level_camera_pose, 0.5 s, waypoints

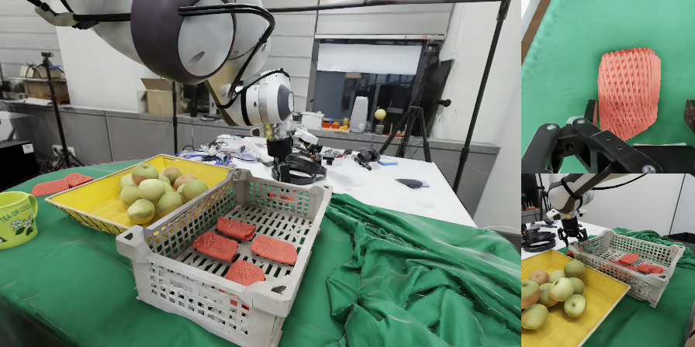R 87 313 733, 16 99 -1, 8 -3 -100, 84. Camera 357, 2 34 94, 100 -5 0
R522578433516599499508497400084

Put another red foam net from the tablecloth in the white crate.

R523584435517599501507500400084
